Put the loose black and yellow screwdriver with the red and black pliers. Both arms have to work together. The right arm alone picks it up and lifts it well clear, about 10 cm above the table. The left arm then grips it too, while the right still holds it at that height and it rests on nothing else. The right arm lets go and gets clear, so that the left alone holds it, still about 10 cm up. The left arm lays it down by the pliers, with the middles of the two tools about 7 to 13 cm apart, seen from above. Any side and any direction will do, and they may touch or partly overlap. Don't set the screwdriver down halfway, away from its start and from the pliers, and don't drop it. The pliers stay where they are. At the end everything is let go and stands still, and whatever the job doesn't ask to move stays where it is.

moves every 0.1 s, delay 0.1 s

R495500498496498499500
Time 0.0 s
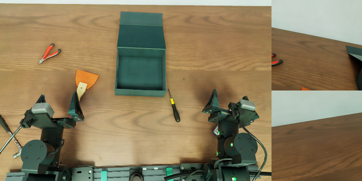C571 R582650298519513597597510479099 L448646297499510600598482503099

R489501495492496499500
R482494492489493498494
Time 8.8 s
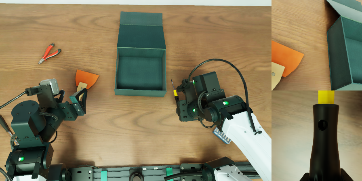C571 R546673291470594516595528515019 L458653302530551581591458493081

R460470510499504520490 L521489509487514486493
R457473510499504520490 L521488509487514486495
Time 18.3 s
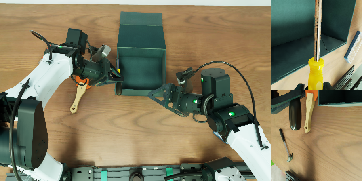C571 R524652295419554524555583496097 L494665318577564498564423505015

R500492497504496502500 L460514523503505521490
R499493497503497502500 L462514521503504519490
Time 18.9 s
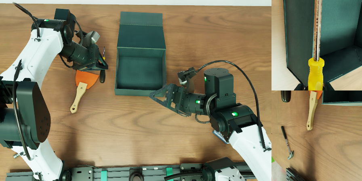C571 R524651294418552524554584500097 L479665329559581498581441499015

R500498499 L456516519500504522490
L459515518499504520490
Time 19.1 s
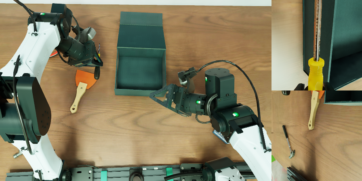C571 R524650294418552524553585501097 L474665332553585498585447497015

L456517518499504521490
L454519519499504522490
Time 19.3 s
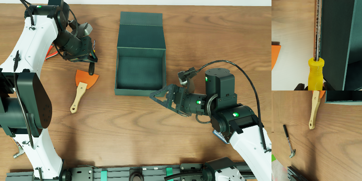C571 R524650294418551523553585501097 L469665336545589498589455496015

L457519516499504520490
L455521516498504521490
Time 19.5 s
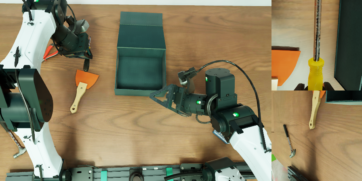C571 R524650294417551523553585501097 L464666340537593498593463494015

L453522516497504522490
L457522515498503520490
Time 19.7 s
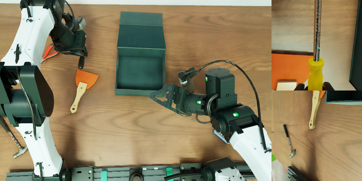C571 R524650294417551523553585501097 L459667343529596499595471492015

L457529513498503521490
L456533513497503522490
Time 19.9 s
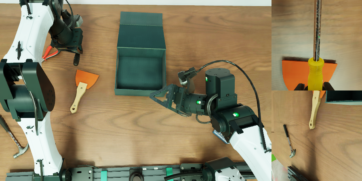C571 R524650294417551523553585501097 L454669346521598499597479491015

L461532510497503520490
L465539507497502516490
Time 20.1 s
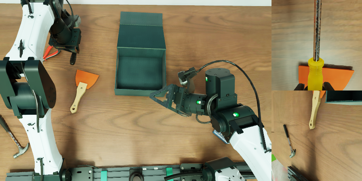C571 R524650294417551523553585501097 L450673349513599499599487489015

L470542505497501513490
L473545500495501510490
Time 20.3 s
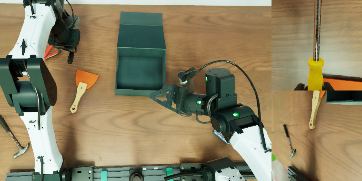C571 R524650294417551523553585501097 L446676352507600502599493488015

L478544492492500508490
L482542488491500506490
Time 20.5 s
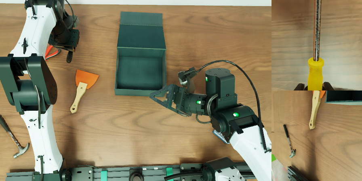C571 R524650294417551523553585501097 L444680354504600503599496488015

L485537488493500505490
L486535489493500504490
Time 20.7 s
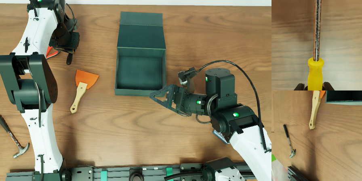C571 R524650294417551523553585501097 L443684354503600502599497488015

L487534487493500504490
L487532488493500504490
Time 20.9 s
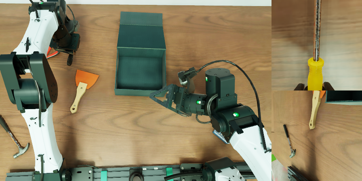C571 R524650294417551523553585501097 L443687354503600503599497488015

L488529487493500504490
L488527487493500504490
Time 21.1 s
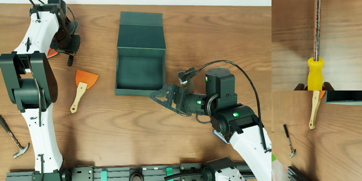C571 R524650294417551523553585501097 L443688354503600503599497488015

L488528487493500504490
L488529486493500504490
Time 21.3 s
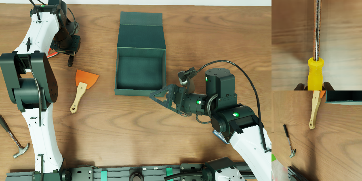C571 R524650294417551523553585501097 L443689354503600503599497488015

L488529486492500504490
L488526486492500504490
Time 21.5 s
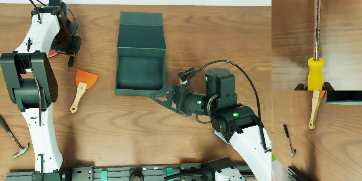C571 R524650294417551523553585501097 L443691354503600503599497487015

L488523487493500504490
L488520488494500504490
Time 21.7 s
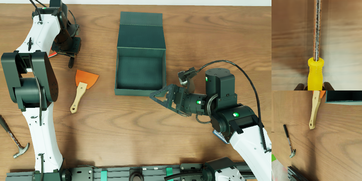C571 R524650294417551523553585501097 L443692354503600502599497487015

L488519488494500504490
L488519487493500504490
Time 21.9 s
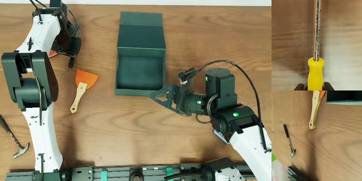C571 R524650294417551523553585501097 L443692354503600502599497487015

L488519487493500504490
L490517488494500504490
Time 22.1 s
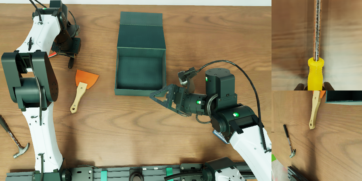C571 R524650294417551523553585501097 L442693354502600501599498487015

L494511491496500503490
L498504496
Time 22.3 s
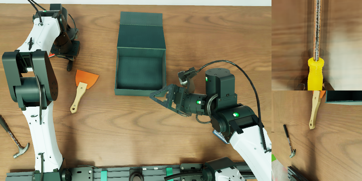C571 R524650294417551523553585501097 L440696352501600498599499488015

L498503497
L498503497
L498503497499500501526
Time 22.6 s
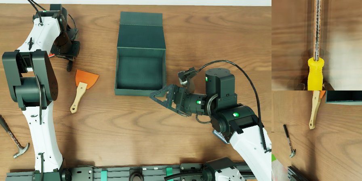C571 R524650294417551523553585501097 L440696352501600498599499487015

L498503497499500501526
L498503497499500501520
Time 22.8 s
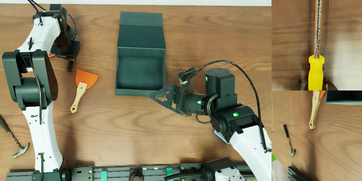C571 R524650294417551523553585501097 L440696352501600498599499487030

L498503497
L498503497
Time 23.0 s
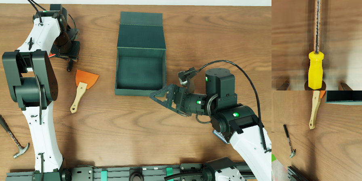C571 R524650294417551523553585501097 L440696352501600498599499487040

L498503497
L498496497
L498489497
L498470498
